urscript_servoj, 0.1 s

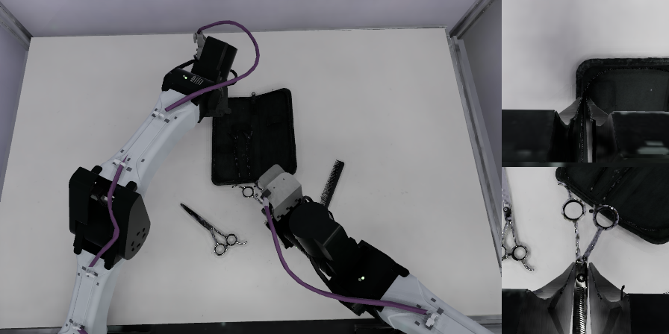R joints 46 79 40 3 4 4, 265 -43 99, 61 53 -59, 65 -76 0, 12. L joints -26 146 130 -46 -12 -22, 530 83 23, 50 0 -86, 0 -100 0, 2. Camera 152 0 761, 29 0 -96, -2 -100 0
servoj([0.8004, 1.3839, 0.7022, 0.0478, 0.0753, 0.0663]) # right
rq_move(220) # right
servoj([-0.4490, 2.5540, 2.2660, -0.7993, -0.2119, -0.3901]) # left
rq_move(249) # left

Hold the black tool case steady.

rq_move(255) # right
servoj([-0.4495, 2.5473, 2.3736, -0.9458, -0.2089, -0.3962]) # left
rq_move(255) # left
